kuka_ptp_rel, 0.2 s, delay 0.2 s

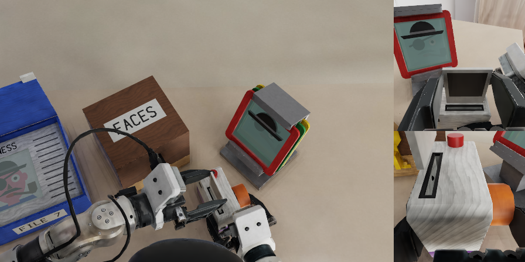R joints 4 -25 27 -31 18 24 -11, 274 -45 38, 84 43 -34, 45 -89 0, 72. L joints -32 53 -33 -37 -56 27 -6, 264 -15 143, 44 -87 -20, -89 -45 0, 45. Camera -3 -3 859, 45 3 -89, 7 -100 1

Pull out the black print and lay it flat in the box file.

R: GRIP(80.6)
L: PTP_REL {A1 -6.51, A2 10.59, A3 2.00, A4 3.76, A5 -6.63, A6 8.98, A7 -10.48}
L: GRIP(0.0)
